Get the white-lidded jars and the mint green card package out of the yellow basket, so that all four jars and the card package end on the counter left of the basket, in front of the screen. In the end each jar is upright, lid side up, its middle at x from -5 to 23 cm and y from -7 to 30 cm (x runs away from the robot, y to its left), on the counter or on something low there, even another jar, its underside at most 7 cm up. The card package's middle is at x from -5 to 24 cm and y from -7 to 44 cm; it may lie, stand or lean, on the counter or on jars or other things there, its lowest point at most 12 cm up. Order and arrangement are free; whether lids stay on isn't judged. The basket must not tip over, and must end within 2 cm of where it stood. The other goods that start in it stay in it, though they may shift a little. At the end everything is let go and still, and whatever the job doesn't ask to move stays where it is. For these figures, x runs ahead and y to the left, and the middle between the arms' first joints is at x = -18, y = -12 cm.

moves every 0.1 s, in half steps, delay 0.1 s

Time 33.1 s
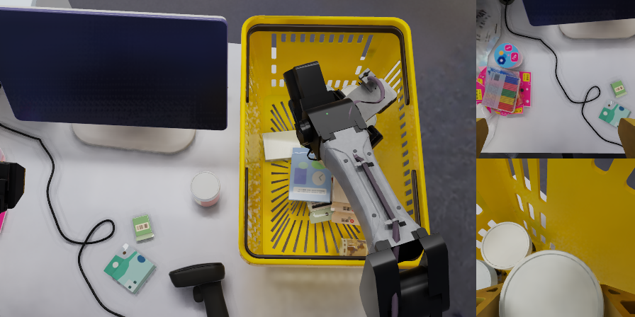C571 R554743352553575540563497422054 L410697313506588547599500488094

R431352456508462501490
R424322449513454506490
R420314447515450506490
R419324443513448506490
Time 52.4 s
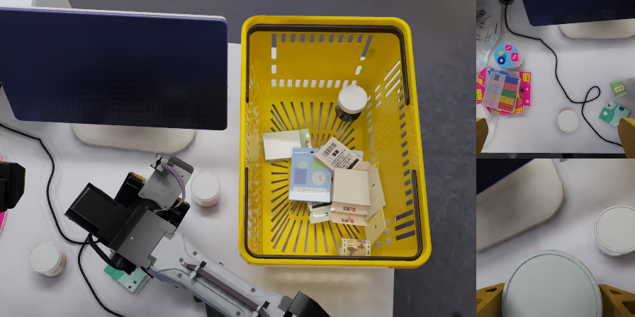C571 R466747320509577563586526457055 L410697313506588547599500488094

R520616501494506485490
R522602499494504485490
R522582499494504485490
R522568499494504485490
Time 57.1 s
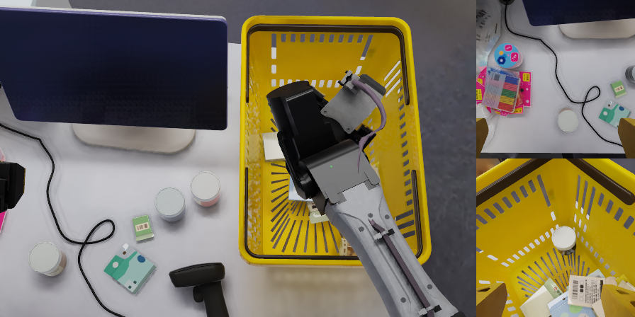C571 R542718347538565566579514440063 L410697313506588547599500488094

R538650574486520482500
R532636573490522483500
R521606569500520488500
R513578566507518493500
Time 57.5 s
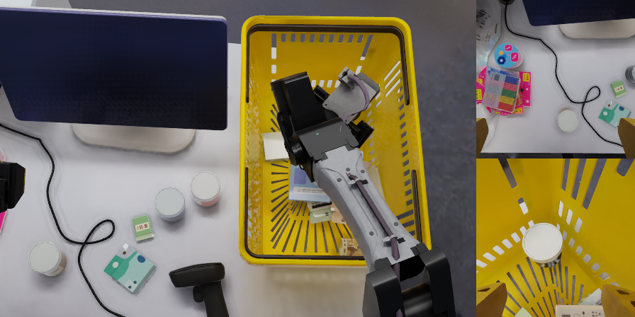C571 R548744358551567554573499432063 L410697313506588547599500488094

R507556553509512495500
R502548545508508497500
R500530530506504499500
R497516520
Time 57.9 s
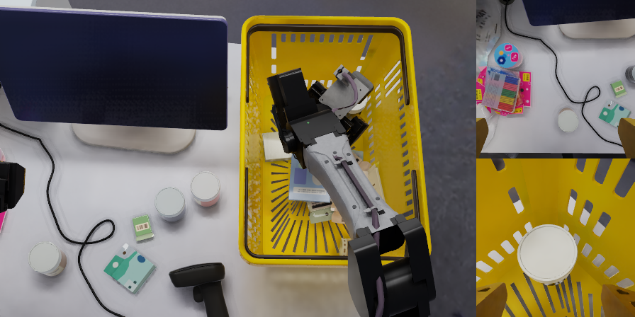C571 R549753363555565553570499428063 L410697313506588547599500488094

R498504516
R498502516
R498502516
R498502516
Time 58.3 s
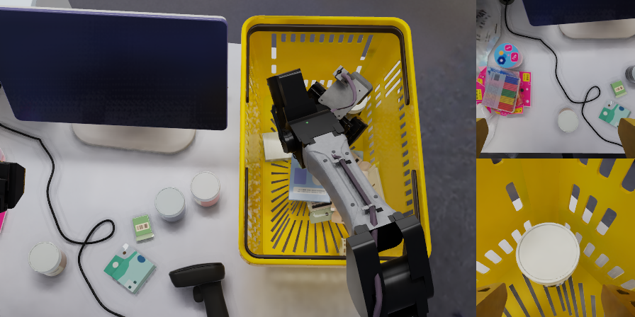C571 R549753364555565553570500428063 L410697313506588547599500488094

R498504512
R499508506
R500506502
hold
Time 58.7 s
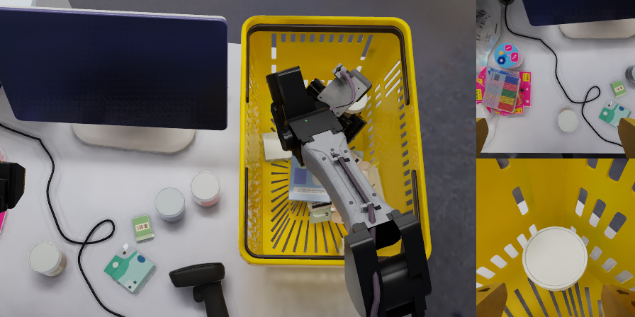C571 R549753365555564554569501428063 L410697313506588547599500488094

hold
hold
R507512507
R513524512
R513526506
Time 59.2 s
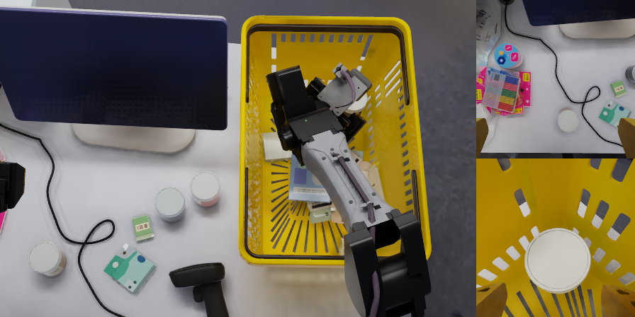C571 R550754367555563555569503427063 L410697313506588547599500488094

R515528506494498497500
R513524508492496497500
R513524508492496497500
R513520510494496499500
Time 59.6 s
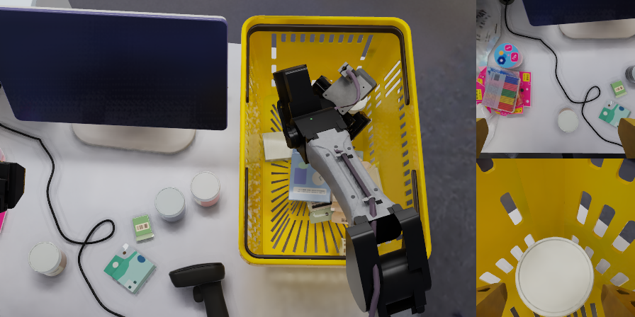C571 R553757368556563554568502426063 L410697313506588547599500488094

R507512509496496499500
R505510511496494499500
R503512510496494499500
R503516508494494501500
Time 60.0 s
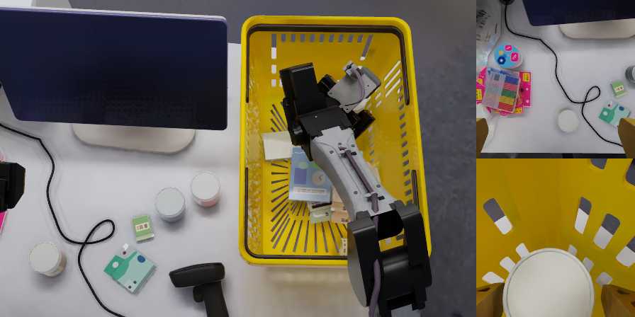C571 R555758370557562554567502426063 L410697313506588547599500488094

R503516506494494501500
R499510504494494501500
R498508502496494501500
R498508500496494499500
